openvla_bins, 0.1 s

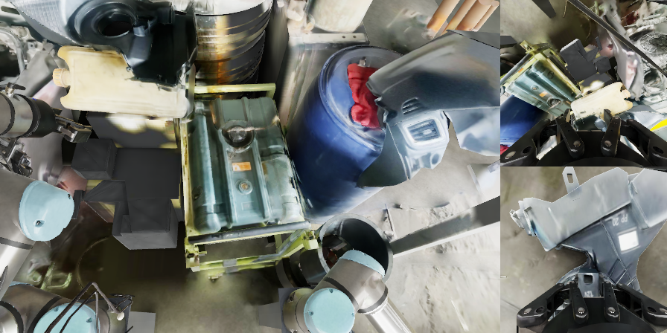R 493 968 1393, -15 40 90, -92 29 -28, 44. L -412 -104 668, -1 -9 100, -86 -50 -6, 74. Camera 1707, 12 -46 -88

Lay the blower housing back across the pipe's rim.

128 128 128 128 128 128 9 128 128 128 128 128 128 217
